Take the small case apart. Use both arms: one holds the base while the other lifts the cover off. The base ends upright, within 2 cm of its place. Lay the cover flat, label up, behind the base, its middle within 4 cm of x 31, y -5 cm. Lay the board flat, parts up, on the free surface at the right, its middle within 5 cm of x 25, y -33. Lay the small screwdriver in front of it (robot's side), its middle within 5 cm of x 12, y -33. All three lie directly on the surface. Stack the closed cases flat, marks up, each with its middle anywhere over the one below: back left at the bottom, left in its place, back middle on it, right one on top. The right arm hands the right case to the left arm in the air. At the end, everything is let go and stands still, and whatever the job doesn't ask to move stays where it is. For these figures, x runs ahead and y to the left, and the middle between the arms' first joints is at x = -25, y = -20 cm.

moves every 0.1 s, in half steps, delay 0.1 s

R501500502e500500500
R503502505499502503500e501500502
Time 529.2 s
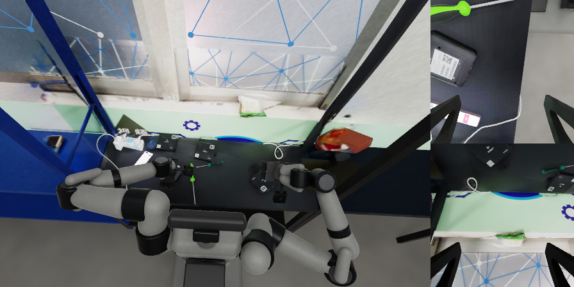C560 R563712343500583556400499503089e602708256 L454766351498600498499498400090e400676302

R508500509499508505500e501504502 L498498504
R515498514499512510500e500506504
R523496519501514513500e500508504
R531496526500518516500e500510504
R530496529499522522500e500512509
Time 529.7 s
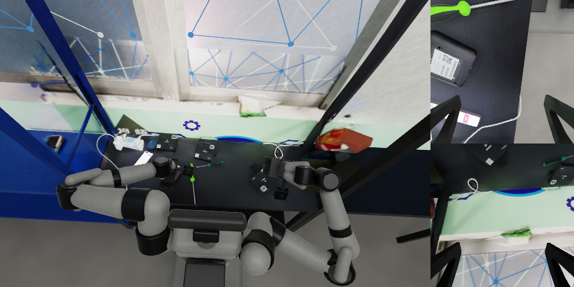C560 R567711347497583556401488513089e602709257 L454766351498600498499498400090e400676302

R533496534499524523500e501514511
R540496537499526526500e500516512
R541498539498528529500e499518514
R543502542499530531500e498520517
R545506546497530532500e499522519
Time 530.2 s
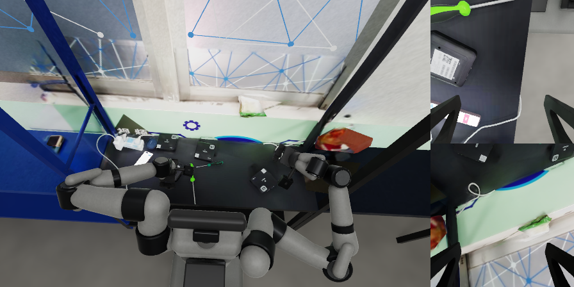C560 R577711356490583555413465536089e602714260 L454766351498600498499498400090e400676302

R546510548495530535500e498522524
R542514550494530538500e497524527
R539522552494530538500e495524528
R532528556492530539500e495524531
R524534558488528539500e494524538
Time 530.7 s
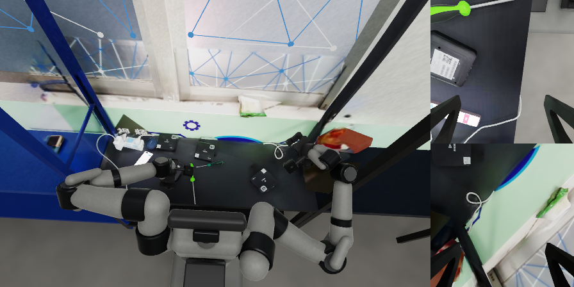C560 R588718370476581554443443560089e600720267 L454766351498600498499498400090e400676302

R514540561486526540500e493524543
R503546563485524538500e489524545
R488552564484522537500e487522549
R473554566480520534500e486518552
R457556566478516533500e484514557
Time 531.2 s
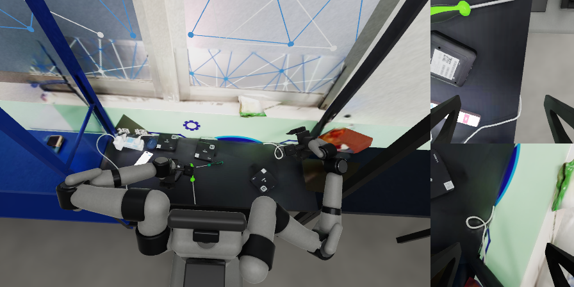C560 R588733385459578547480442579089e597726279 L454766351498600498499498400090e400676302

R441556566477512529500e481512559
R426558563475510526500e477508561
R408554557475508521500e476504562
R398552551475504517500e474500563
R389550543474500510500e472494564
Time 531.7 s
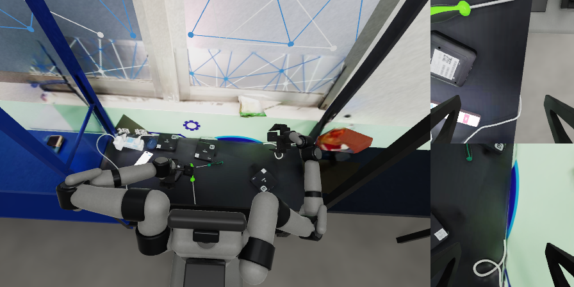C560 R564753401444578529499464593089e591727295 L454766351498600498499498400090e400676302

R383546532472498504500e470490565
R378540524475496500500e469486563
R380538516476496495500e468482562
R385538504478494490500e466478558
R389534495481492483500e466474557
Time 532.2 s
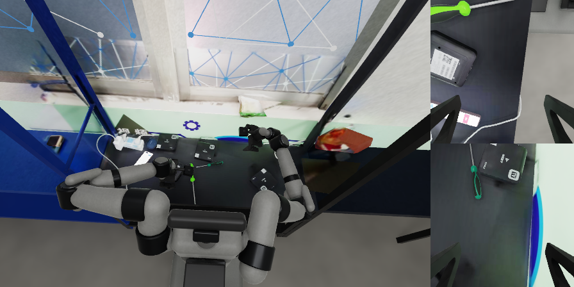C560 R537766403445583509496487599089e584724309 L454766351498600498499498400090e400676302

R399532489484492479500e464472553
R412528483489490476500e463470549
R426528480491490473500e466468545
R439526477494492469500e466466540
R453522478498492469500e466464538
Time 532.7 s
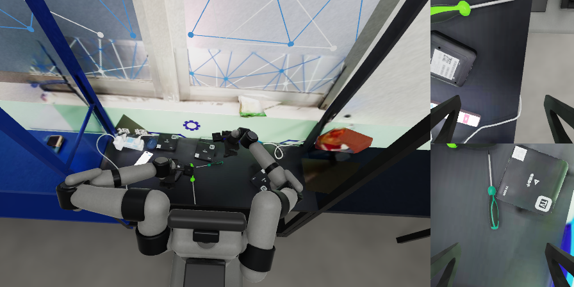C560 R515777397466594494487502599089e575717321 L454766351498600498499498400090e400676302

R466518480501492469500e468464532
R479518484503492466500e468466530
R488514486506492467500e469468527
R491508489508492470500e473470522
R501506495509494472500e476470518
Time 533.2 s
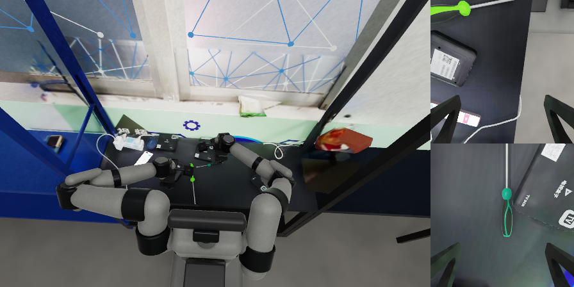C560 R509783392494600494481505598089e567710328 L454766351498600498499498400090e400676302

R509504500510496473500e478472515
R512500500511494475500e482476513
R510496501510494478500e484478512
R510498501509496483500e486482508
R509498504508498486500e490486506
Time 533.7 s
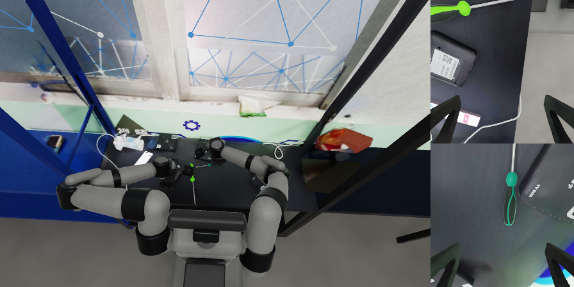C560 R512784391514599502478501597089e562704331 L454766351498600498499498400090e400676302

R509496504506498490500e491490505
R505496501503498494500e495492503
R502498499e498496501
hold
hold
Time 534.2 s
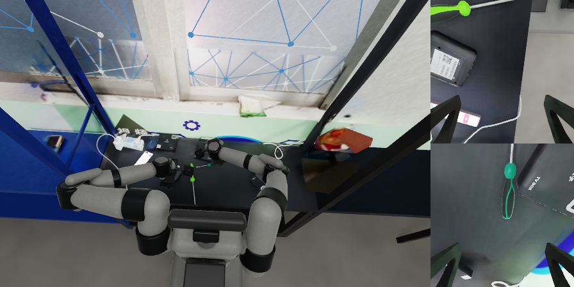C560 R513784392519598505477499597089e561703332 L454766351498600498499498400090e400676302

hold
hold
hold
hold
R500500500500500500460
R500500500500500500460
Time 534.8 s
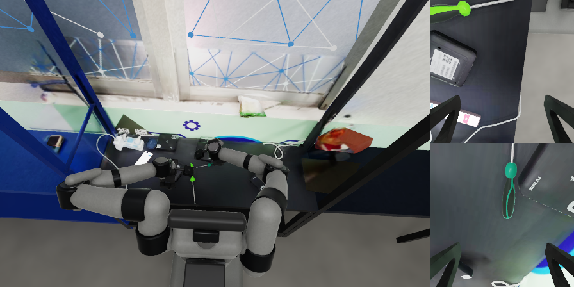C560 R513784391520598505477499597074e561703332 L454766351498600498499498400090e400676302

R500500500500500500460
R500500500500500500478
R500500500500500500493
hold
hold
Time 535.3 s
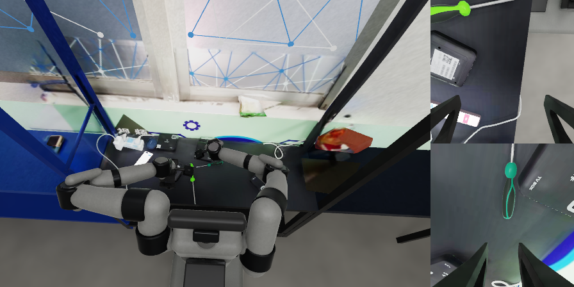C560 R513784391520598505477499597031e560704332 L454766351498600498499498400090e400676302

hold
R498524504
R495550507500504500500
R489574504
R484584500497504502500
R484568500
R486550499
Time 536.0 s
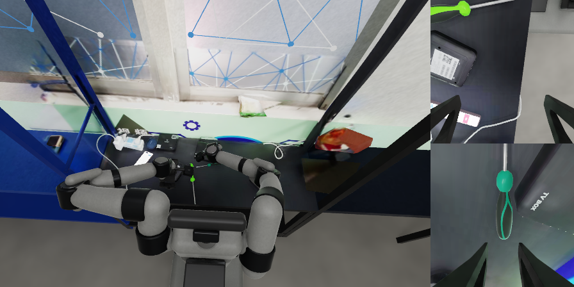C560 R513799393522598504481500598031e554711331 L454766351498600498499498400090e400676302

R490536499
R491532500
R495520499
R494510497
R496502500
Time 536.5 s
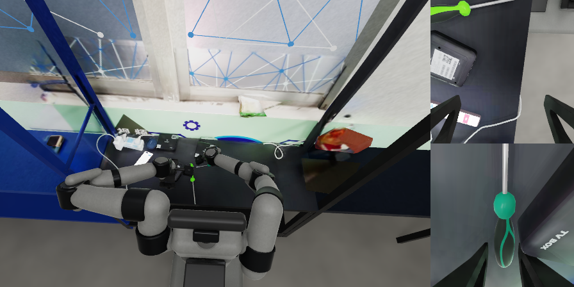C560 R512805393521598504481500598031e550715331 L454766351498600498499498400090e400676302

R496502500
R496502500
R496502500
R496502500
hold
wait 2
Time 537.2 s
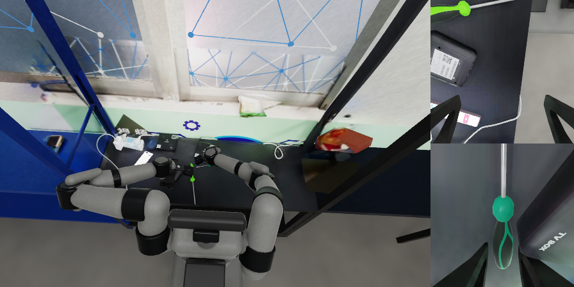C560 R511805393520598504480500598031e550715331 L454766351498600498499498400090e400676302

hold
R500500500500500500475
R502500499500500500475
R500500500500500500489
R502500499500500500490
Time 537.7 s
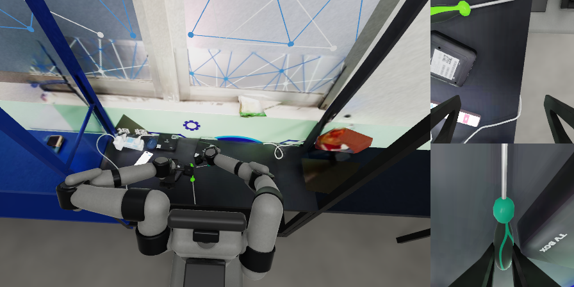C560 R511805393520598504480500598017e552714331 L454766351498600498499498400090e400676302

R502500499500500500490
R502500499500500500490
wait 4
R500474500
R500450500
R529434486500490500490
R560432475501482497490
R606464451499472494490
R627490439499466494490
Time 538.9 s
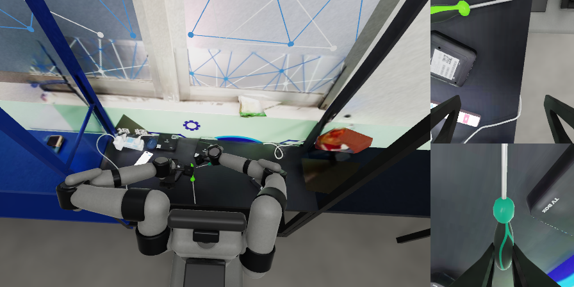C560 R517792388518598509465498594017e566706327 L454766351498600498499498400090e400676302

R632500434500464496490
R625500433499464498490
R594512455501472497490
R572532473502482496490
R530546488502490499490
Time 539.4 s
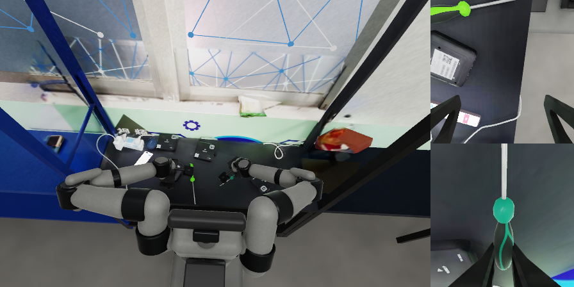C560 R542796374516598514440498580017e586696316 L454766351498600498499498400090e400676302

R512550493
R504544495
R492530498
R491514500
R497504502
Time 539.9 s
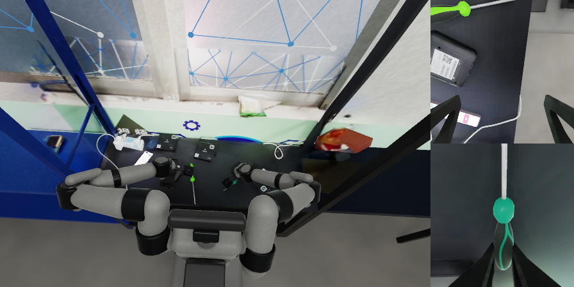C560 R543805372516598513439499579017e585700315 L454766351498600498499498400090e400676302

hold
hold
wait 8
R500500500500500500518 L512514521511504499460
R500500500500500500518 L524526542522508499460
R500476500500500500514 L544546569539514496464
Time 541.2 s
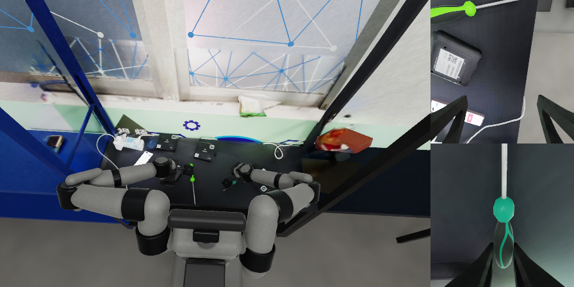C560 R543805372516598514439499579032e586699315 L456767356498600506497506400055e401680304

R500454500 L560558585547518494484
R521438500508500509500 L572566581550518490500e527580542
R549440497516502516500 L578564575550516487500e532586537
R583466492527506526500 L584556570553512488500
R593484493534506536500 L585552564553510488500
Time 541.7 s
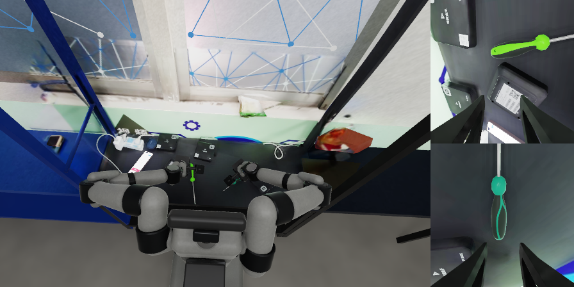C560 R547792374501596527438479576034e593691308 L471781379508585551485552416038e408699312

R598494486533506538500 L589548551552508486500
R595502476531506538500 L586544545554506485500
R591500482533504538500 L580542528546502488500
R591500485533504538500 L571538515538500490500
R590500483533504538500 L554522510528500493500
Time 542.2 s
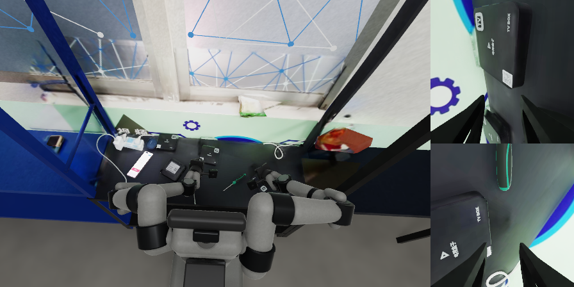C560 R568789374468575558455435561034e601688293 L490792390517554583488584447038e420724313

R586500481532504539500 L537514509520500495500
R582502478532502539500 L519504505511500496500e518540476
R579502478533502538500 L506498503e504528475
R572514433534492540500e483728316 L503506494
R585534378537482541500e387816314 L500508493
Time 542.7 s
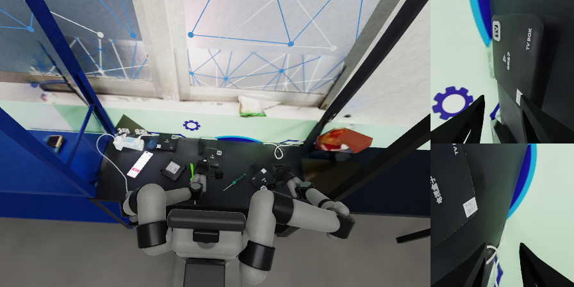C560 R582783380452545575479411540034e603704284 L495793391518544588491590456038e426734309

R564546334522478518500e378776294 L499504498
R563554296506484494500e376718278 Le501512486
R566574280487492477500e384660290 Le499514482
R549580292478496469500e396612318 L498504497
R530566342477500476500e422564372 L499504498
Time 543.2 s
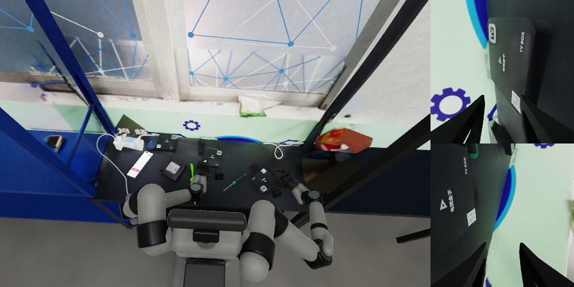C560 R585785363440537571475407527034e594732265 L495793391518545587491589456038e426735307

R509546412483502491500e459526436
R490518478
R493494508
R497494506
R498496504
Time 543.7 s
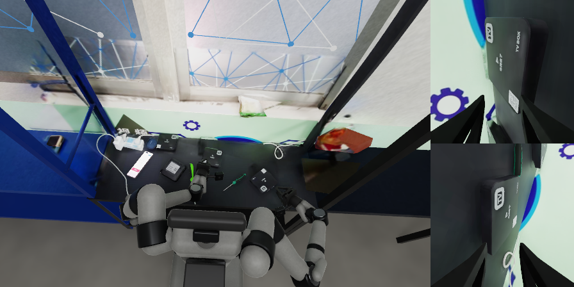C560 R586792351443545569472411535034e586739252 L495794391518545587491589455038e426735307

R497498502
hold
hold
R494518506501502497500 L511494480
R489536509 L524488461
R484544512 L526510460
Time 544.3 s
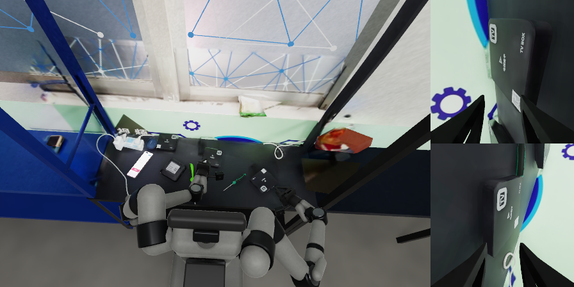C560 R584795352443546568470411535034e585740253 L497791388518544588491590457038e426737306

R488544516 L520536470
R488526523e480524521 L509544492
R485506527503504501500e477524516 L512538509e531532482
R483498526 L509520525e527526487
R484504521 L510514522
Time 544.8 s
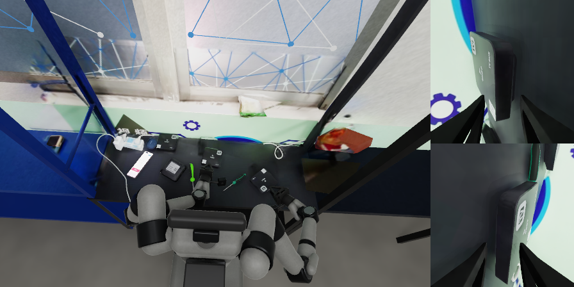C560 R580802356444546569470411535034e582743258 L499801388518545587491589456038e431741304

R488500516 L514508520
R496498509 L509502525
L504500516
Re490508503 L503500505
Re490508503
